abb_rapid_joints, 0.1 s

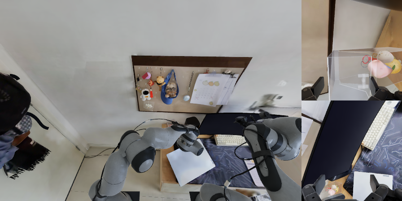R joints -17 -50 -15 -144 4 120 34, 356 -494 449, 49 1 -87, -79 -42 -45, 89. L joints -30 31 -30 -108 89 102 -42, 539 -114 194, 83 37 -42, -39 -16 -91, 88. Camera -63 75 1153, 70 1 -71, 0 -100 -2
T_ROB_R: MoveAbsJ [-17.0,-50.5,-14.7,-143.6,4.3,119.7,34.1], vmax, fine, tool0;
T_ROB_R: g_MoveTo 89.5;
T_ROB_L: MoveAbsJ [-30.3,31.1,-30.2,-108.1,89.0,102.4,-42.2], vmax, fine, tool0;
T_ROB_L: g_MoveTo 88.0;

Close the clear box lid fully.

T_ROB_R: g_MoveTo 89.6;
T_ROB_L: MoveAbsJ [-32.1,34.6,-29.2,-105.3,90.9,101.2,-44.1], vmax, fine, tool0;
T_ROB_L: g_MoveTo 88.4;
